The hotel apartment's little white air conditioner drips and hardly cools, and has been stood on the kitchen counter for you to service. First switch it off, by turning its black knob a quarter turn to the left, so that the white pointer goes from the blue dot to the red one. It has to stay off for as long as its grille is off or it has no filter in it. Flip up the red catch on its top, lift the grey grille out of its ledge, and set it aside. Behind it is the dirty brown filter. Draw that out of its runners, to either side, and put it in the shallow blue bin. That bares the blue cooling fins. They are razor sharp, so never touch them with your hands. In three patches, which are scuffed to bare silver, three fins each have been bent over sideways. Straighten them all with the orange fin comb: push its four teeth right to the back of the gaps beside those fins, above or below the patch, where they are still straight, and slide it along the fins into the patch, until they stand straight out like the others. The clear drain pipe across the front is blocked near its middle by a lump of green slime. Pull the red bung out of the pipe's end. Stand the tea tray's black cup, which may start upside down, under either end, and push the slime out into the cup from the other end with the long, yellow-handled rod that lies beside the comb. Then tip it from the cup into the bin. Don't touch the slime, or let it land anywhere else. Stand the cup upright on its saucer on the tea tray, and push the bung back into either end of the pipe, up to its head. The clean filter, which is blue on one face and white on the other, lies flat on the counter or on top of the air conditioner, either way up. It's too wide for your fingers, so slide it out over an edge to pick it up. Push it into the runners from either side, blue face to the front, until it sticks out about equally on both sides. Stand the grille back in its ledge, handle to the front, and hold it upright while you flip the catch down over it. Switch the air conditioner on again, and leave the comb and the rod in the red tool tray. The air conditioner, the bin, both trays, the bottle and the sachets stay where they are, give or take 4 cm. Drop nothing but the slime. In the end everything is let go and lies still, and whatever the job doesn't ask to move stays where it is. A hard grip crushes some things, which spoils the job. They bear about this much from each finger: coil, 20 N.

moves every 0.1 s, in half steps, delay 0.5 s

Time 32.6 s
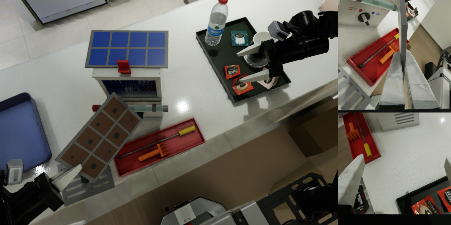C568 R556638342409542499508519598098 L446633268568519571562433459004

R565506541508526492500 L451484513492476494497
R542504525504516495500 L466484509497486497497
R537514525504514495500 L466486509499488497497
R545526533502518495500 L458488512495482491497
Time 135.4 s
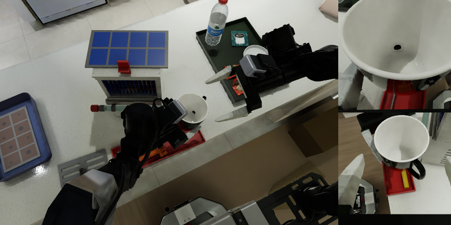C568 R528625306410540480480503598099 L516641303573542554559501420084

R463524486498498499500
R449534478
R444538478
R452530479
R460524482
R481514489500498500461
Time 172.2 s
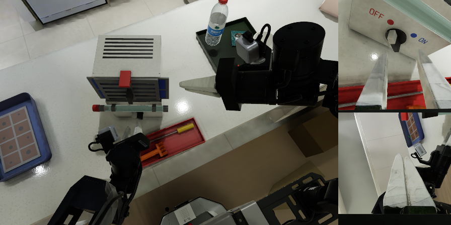C568 R508596301413543525541590489000 L474658302501540592583449522034

L499514502498496490500
L502516501496496489500
L500518500495496491500
L501508503
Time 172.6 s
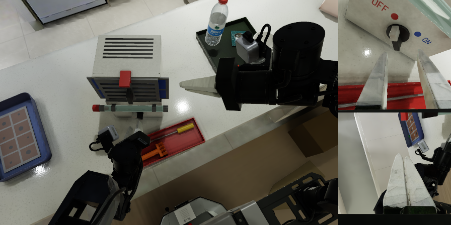C568 R508596301413543525541590489000 L474662303502542591577441525034

hold
hold
hold
hold
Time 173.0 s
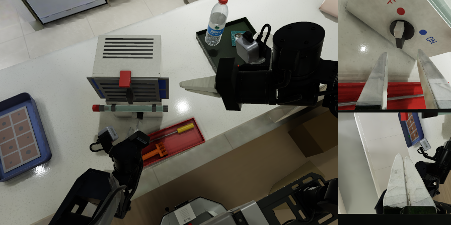C568 R508596301413543525541590489000 L474665304502544590572437529034

R511494496500502500540 L499510517
R523490493500502500540 L499518537
R530484491502500501540 L499522548
R529480493501500503540 L499520548
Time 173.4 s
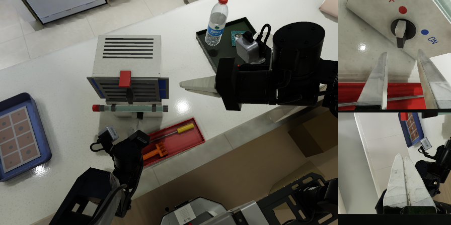C568 R508596301413543525541590489000 L475665304502544590571436530034

R517488496499500502540 L500510530500500500474
R507496499500502500540 L499502513500500500474
R503498499500502500526 L501498503502500501485
R501500498500500500511
hold
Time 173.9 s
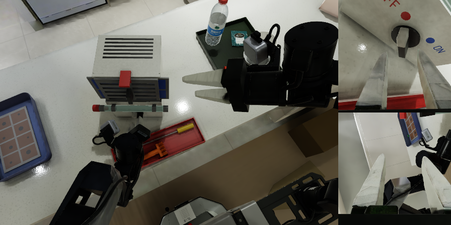C568 R512595300413543525541590489050 L475669310502545590570436530034

hold
L502500501499500502504
hold
L499498502500518539500
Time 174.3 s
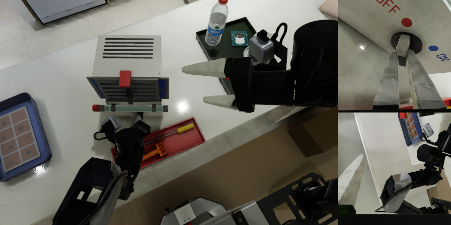C568 R514594300413543526541590488097 L474670313502545589570436530012

L499498502501536577500
L502498501503544589500
L502500501503544589500
L500500500501542588500
L500500500501542588500
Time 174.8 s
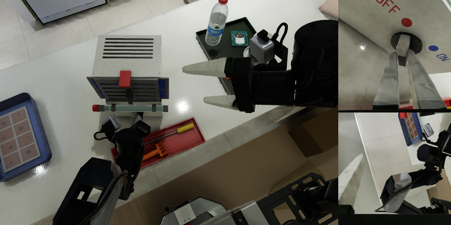C568 R514594300413543526541590489098 L474670313502545589575440528012

L500500500500544590500
L500500500500544590500
L500500500501542588500
L500500500501542588500
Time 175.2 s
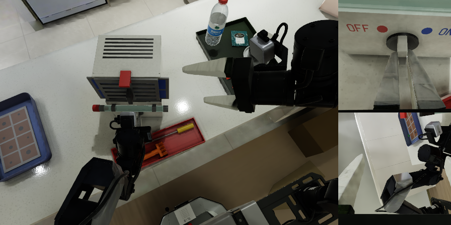C568 R514594300413543526541590489098 L475670313501544590600499499011

L501500498500526550523
L500500500501508513521
L498500499500500500514
hold
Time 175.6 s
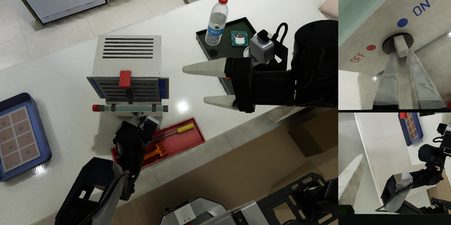C568 R514594300413543526541590489098 L475669313501544590573561469012

hold
hold
hold
L500486474
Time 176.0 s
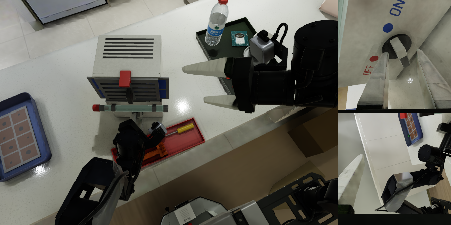C568 R514594300413543526541590489098 L475669313502544590547579461032

L502472451
L503456443
L504444456
L505450463
L504462471
L501470477
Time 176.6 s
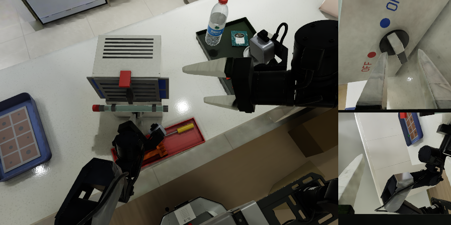C568 R514594300413543526541590489098 L474670310501545589546579460033

L502472481
L502474486
L504476486
L504476486
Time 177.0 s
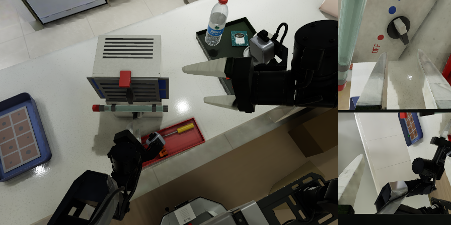C568 R514594300413543526541590489098 L474663302501545589546579460033

L503478488
L503476488
L502480490
L502484495
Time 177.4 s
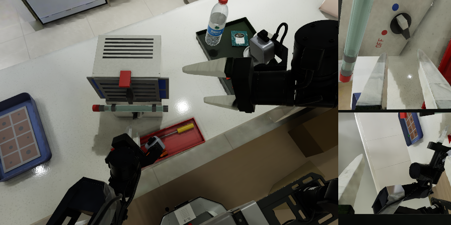C568 R514594300413543526541590489098 L474660299501545589546579460033

L503488499
L503490499
L503490499
L503492499
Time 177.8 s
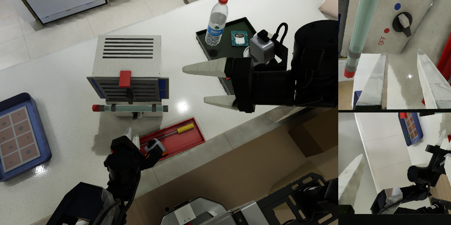C568 R514594300413543526541590489098 L474658297501545589546579460033

L502494501
hold
hold
hold
hold
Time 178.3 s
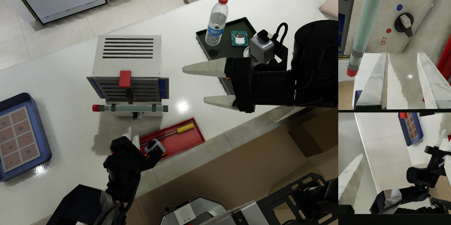C568 R514594300413543526541590489098 L474657296501544590547579460033

hold
hold
hold
hold
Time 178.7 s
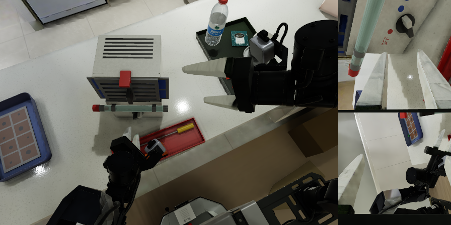C568 R514594300413543526541590489098 L474656296501544590547579461033

hold
hold
hold
hold
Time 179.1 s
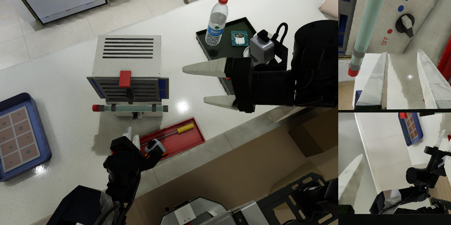C568 R514594300413543526541590489098 L474656296501544590547579461033

hold
hold
hold
hold
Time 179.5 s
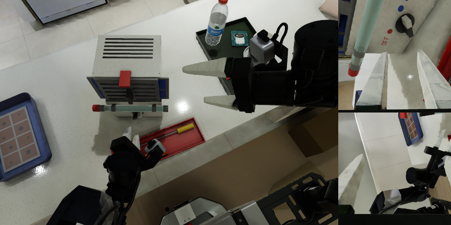C568 R514594300413543526541590489098 L474656296501544590547579461033

done
